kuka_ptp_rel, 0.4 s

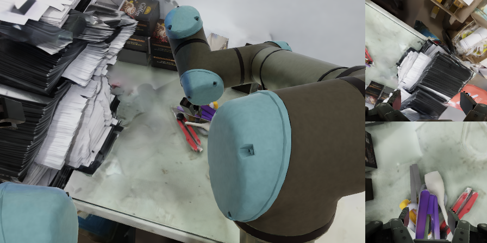R joints 87 -70 105 -130 -102 -43, 591 -165 101, 7 -21 -98, -64 74 -20, 61. L joints 72 -128 111 -104 -83 -16, 373 262 441, 51 -3 -86, 1 100 -3, 88. Camera -22 74 893, 58 -17 -80, -28 -96 0

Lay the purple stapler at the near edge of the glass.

R: PTP_REL {A1 -0.41, A2 1.71, A3 0.69, A4 -2.14, A5 0.13, A6 -0.09}
R: GRIP(60.2)
